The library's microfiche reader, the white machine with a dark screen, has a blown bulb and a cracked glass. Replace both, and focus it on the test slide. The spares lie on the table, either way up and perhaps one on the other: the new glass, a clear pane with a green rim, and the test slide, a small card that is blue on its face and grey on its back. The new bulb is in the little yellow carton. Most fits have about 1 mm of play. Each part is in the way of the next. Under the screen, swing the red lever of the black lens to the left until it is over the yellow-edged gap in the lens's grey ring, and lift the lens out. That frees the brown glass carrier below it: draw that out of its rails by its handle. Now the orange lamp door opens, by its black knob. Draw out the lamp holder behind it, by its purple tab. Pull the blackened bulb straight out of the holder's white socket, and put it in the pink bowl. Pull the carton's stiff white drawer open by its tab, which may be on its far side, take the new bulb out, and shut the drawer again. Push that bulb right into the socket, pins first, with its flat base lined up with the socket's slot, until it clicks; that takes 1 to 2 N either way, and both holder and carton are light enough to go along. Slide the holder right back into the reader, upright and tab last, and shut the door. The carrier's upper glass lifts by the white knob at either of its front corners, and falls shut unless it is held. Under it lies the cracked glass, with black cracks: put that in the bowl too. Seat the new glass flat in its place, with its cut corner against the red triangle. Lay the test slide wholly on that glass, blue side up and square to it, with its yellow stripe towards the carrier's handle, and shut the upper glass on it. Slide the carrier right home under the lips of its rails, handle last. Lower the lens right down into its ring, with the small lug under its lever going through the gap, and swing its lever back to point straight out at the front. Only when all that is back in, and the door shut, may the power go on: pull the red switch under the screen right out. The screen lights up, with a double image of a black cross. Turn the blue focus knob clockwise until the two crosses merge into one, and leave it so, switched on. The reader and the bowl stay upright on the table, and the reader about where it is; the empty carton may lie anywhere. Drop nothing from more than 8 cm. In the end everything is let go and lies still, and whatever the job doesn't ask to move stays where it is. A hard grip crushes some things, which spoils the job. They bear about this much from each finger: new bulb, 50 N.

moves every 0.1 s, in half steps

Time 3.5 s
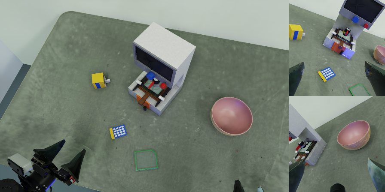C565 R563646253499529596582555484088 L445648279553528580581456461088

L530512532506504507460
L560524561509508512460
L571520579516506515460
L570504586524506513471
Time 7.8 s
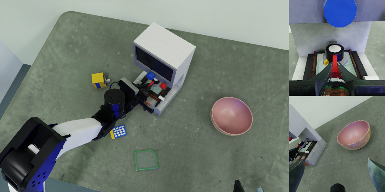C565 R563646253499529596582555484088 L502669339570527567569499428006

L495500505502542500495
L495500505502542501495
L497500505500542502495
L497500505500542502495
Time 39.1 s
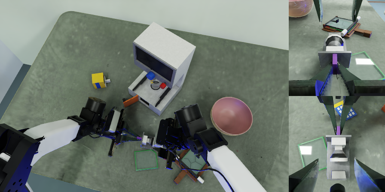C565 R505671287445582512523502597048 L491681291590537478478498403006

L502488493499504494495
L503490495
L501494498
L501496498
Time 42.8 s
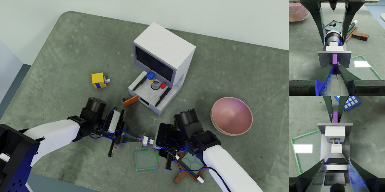C565 R506681287446584511524503597032 L492679289591534476476497403006

R505492495
R507464496
R512438497
R546430511497518495490
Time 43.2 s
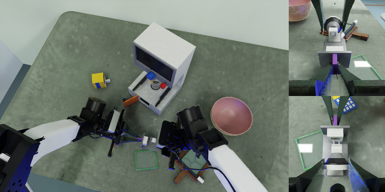C565 R509673287446584511525503597032 L492679290591535477476498403006

R577442520491536490490
R607468532486548485490
R616484535486548483490
R618500535486546485490 L524510529500478500495
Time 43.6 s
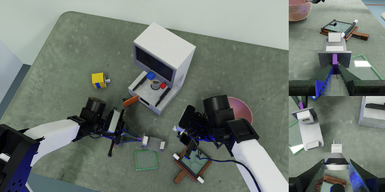C565 R528666294458589520552506585032 L492680290591535479478497402006

R618508535486544485490 L547520558500454500495
R616514537488544486490 L548524560502456500495
R616514537488542486490 L534524545500468498495
R616514537488542486490 L516530523500484498495
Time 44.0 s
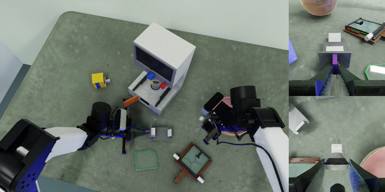C565 R550667302472593523574506567032 L499686298593536499500498400006

R618514537488540486490 L507534511500492498495
R609512533488538486490 L503526503
R604512528488538486490 L502520501
R575528519491530490490 L502510501
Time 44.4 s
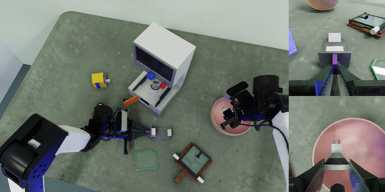C565 R570670309485596523588503547032 L499690299594535501502497400006

R554546511492520494490 L502504501
R527564508497510497490 L500504500
R512574505 L500504500
R505564505 L500504500
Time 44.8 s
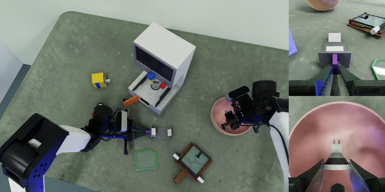C565 R574682309487597521591503541032 L499690299594535501502498400006

R505552505 L500504502
R505528505
R505512505
R505504503
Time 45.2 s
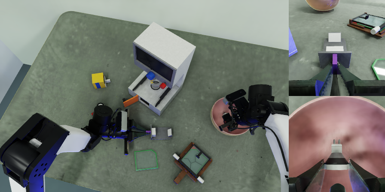C565 R574686310487597522591503541032 L500690299594534501502498400006

R504504501
R504504499
R504504499
R504504499
hold
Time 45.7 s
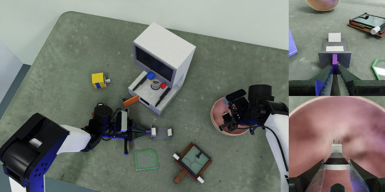C565 R575686310488597522591502541032 L500690299594534501502498400006

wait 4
R500500500500500500514 L500502498500500502517
R500498500500500500511 L500502498500500502517
R500498500500500500509 L500498498500500500512
L501492498
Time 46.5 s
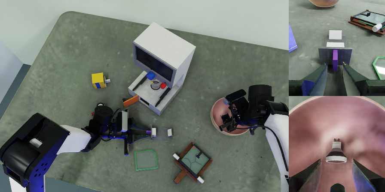C565 R575687310488597522591502541041 L499692299593536502503497400021

R500466500 L479472499
R500432500 L454452499
R500410500 L422452511501500512540
R499408496 L406466519498498527540
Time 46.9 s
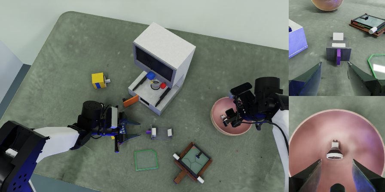C565 R575674311489597523591501540041 L489684301592540504505498400046

R498448490 L402476538496498534527
R498482490 L406482554496498534508
R498500492 L411484567496498534500
L419482573495498532500
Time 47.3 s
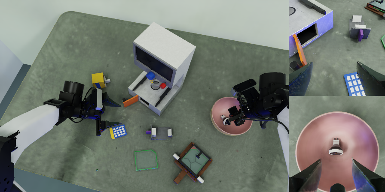C565 R575670310488597522592502540041 L472679315581558506509498400063

L424486576495498528500
L426488578495498528500
L430490583495498528500
L430492585495498528500
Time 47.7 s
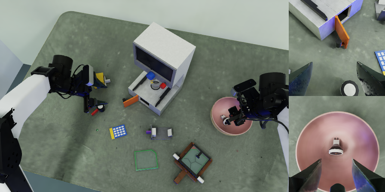C565 R575670310488597522592502540041 L458676334569572507512498401063

L430500583493498529500
L430506583491496531500
L437516569491496531500
L443524555493496531500
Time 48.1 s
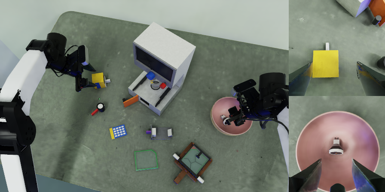C565 R575670310488597522592502540041 L446677352553584508516499401063

L466518523494498518500
L487508499496500507500
L499498494
hold
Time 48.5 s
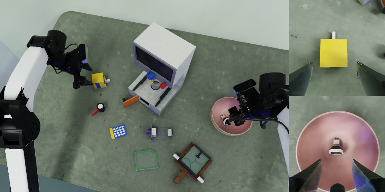C565 R575670310488597522591502540041 L443679353548587507517498401063

hold
hold
hold
hold
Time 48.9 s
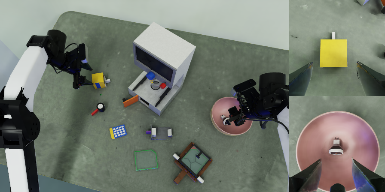C565 R575670310488597522591502540041 L443679353548587507517498401063

hold
hold
L511516503
L520532507
L522538507
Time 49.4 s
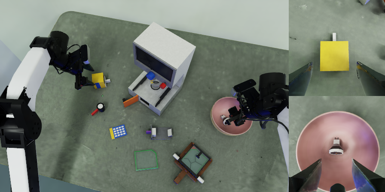C565 R575670310488597522591502540041 L445682354548587506516498401063

L517532504
L516526504
L512528505
L509520502
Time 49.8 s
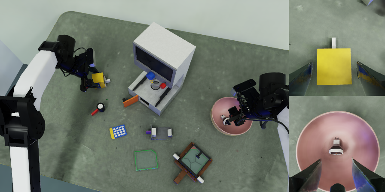C565 R575670310488597522591502540041 L448687354549587506515498401063

L502510501
L499504502
L498504500
hold
hold
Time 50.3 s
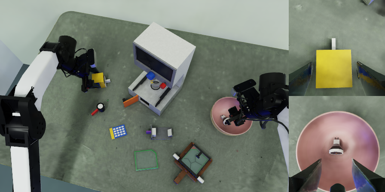C565 R575670310488597522591502540041 L448687354549587506516498401063

hold
hold
hold
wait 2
R456490488517492512481 L500500500500500500460
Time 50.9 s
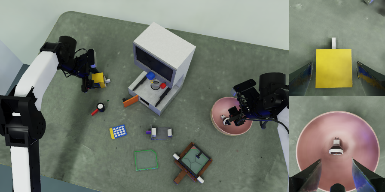C565 R574670309488597522591502541037 L448688354548587506516498401056

R409478475535486526481 L500498502500500500460
R379474478547482534490 L500498500500500500460
R377482485549484531500 L500500500498500499460
R381496484544486528500 L500500500500500498460
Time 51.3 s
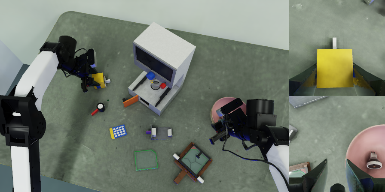C565 R553669301468585542585507552024 L448688354548587506516498401044

R383498483542488529500 L500500500500500500460
R385500483542490529500
R385500483540490527500
R385500483540490527500 L504464491500506500490
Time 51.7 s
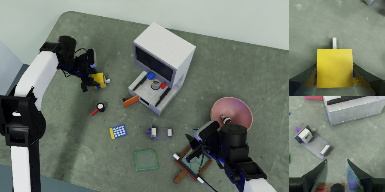C565 R530673294452568555579507560024 L448687354548587506516498401044

R384498481540490527500 L508428484500510500490
R386498479540490527500 L530422445500528498490
R388496480540492527500 L548432410501544498490
R390494480540492527500 L556450392500550498490
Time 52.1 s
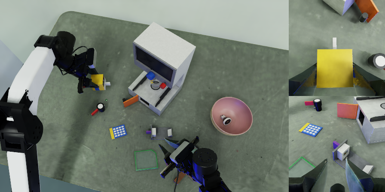C565 R508678287437547562572505569024 L452675343548588497499497400044

R390492480540492529500 L563462388501550496490
R407488482535494526500 L561472388501546496490
R424482484530496523500 L559476389501544496490
R460478497520500516500 L556486392501542496490
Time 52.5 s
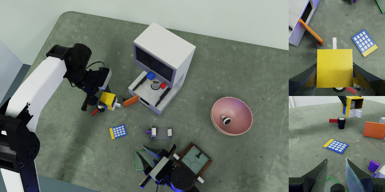C565 R490679282428527564567501574024 L464671321545587482469496405044

R489482505511504510500 L558492391503544497490
R502486508505504505500 L556502392503546497490
R503492505 L554508394503548497490
R501494504 L544518409503544497490
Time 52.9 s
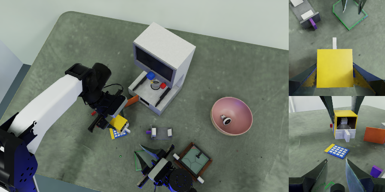C565 R489678282428524566567500574024 L474673300538587469443496418044

R501494504 L537524425503542497490
R502496501 L519512460503526497490
L507500486501512498490
L500494500
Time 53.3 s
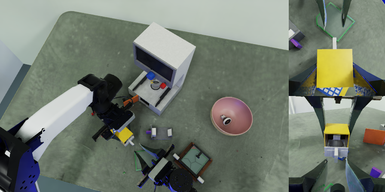C565 R489677282428523566568500574024 L478676293534587464431497427044

L500494500
L500494498
L499496496
L500496498
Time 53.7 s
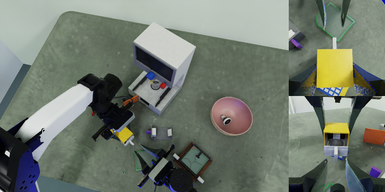C565 R490677282428523566568500574024 L478676293534587464431497428044

hold
hold
hold
hold
R488506509499502502500
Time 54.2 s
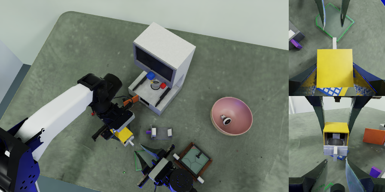C565 R489678283428523566568501573024 L478675293534587464431497428044

R474512519
R472514519
R475510516
R480508517
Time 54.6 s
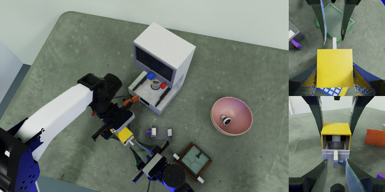C565 R485679286429521567569501573024 L478675293534587464431497428044

R481508517
R488510509
R494508501
R498506499
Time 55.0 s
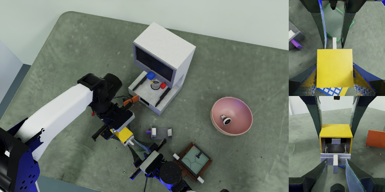C565 R483680288429522567569501573024 L478675293534587464431497428044

R498504499
R498504499
R498504499
hold
hold
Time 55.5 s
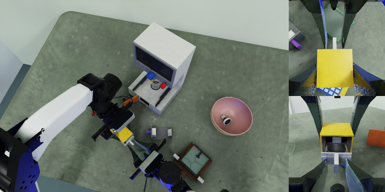C565 R483680288429522567569501573024 L478675293534587464431497428044

hold
R500500500498500500477
R500500500498500500477
R500500500500500500491
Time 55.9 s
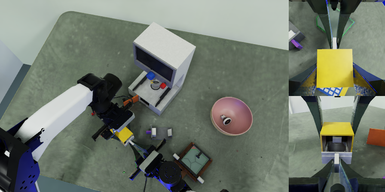C565 R483681288429523566569502573006 L478675293534587464431497428044

hold
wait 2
R510500491
R520500481
R526500473
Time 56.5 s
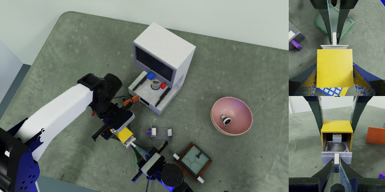C565 R485681286429523567569502572006 L478675293534587464431498428044

R528500472
R527498475
R525498475
R523498478
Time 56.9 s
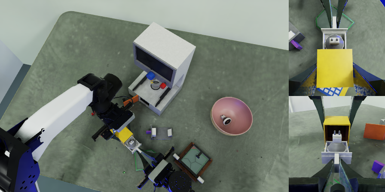C565 R490680281429523567569502572006 L478675293534587464430497428044

R521500478
R513498486
R505498495
L497502503
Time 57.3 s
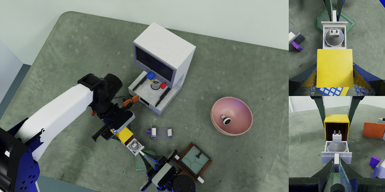C565 R492680279429523567569502572006 L478675292535586463431498428043

L497502503
L497502503
L497502503
L497502503
L497502503
L497502503
L497502503
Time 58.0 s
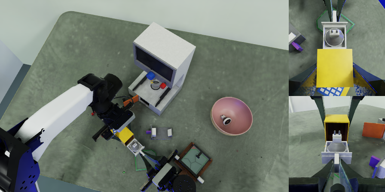C565 R492680279429522567569502572006 L478675292535586463431498428043

L497502503502500501520
L497502503502500501520
L497502503500500502516
R499496504 L510498489
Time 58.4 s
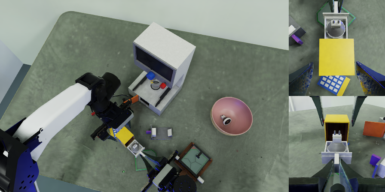C565 R492681278429523566568502573006 L476675294533588466431498427062

R499498504 L511466487495498497500
L510436489496494499500
L515440486498456515460
L519462477497420530460
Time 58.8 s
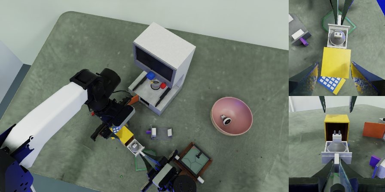C565 R492680279429523566569502573006 L478666292534590471445494417037

L523480478497400538471
L523484484497394540491
L521490487497392540500
L518494487500390541500
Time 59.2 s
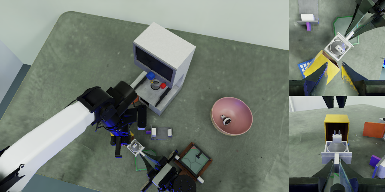C565 R492680279429523566569502573006 L483663287521597489507487401019

L516502490501396539500
L512512491500402535500
L506524492499416531500
L505526495500428527500
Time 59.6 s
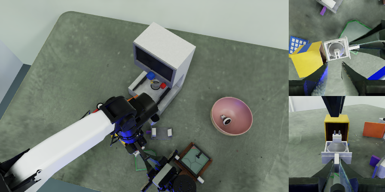C565 R492680279429523566569502573006 L486666284503600495561495421019

L502516500502458516500
L501506504503482505500
L501500506504494501500
L501500506
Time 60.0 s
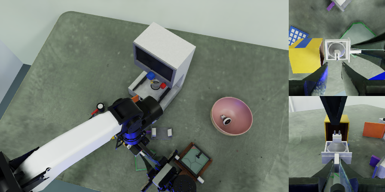C565 R492680279429523566569502573006 L486667284498600495571498430019

L501500506
L501500506
L503500503
hold
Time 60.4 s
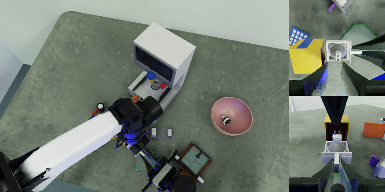C565 R492680279429523566569502573006 L486667284498600497571499430019

hold
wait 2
L503516497
L507534494500498500500
L505540495
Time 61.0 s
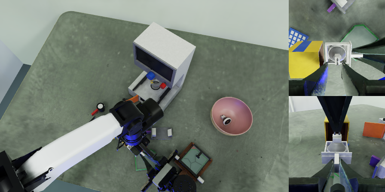C565 R492680279429523566569502573006 L487671284498600497572499431019

L504536499
L502522500
L500510500
L498504500
